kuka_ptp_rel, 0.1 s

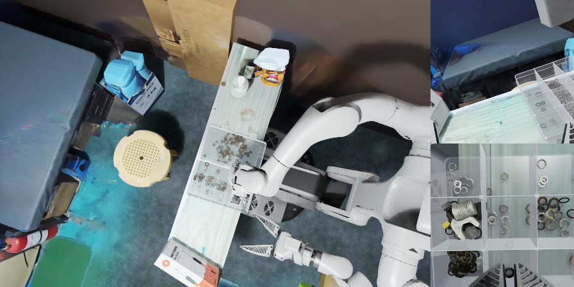R joints 22 5 -116 -75 69 -61 41, 460 92 66, 0 1 -100, 100 4 0, 9. L joints 167 42 -23 -165 -24 20 31, 360 269 158, 93 2 -37, -11 -95 -30, 119. Camera 556 99 1278, 4 -9 -99, -94 -34 0

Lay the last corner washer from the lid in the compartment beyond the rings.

R: PTP_REL {A1 -0.68, A2 0.06, A3 -0.19, A4 0.13, A5 -0.02, A6 0.14, A7 -0.61}
R: GRIP(7.9)
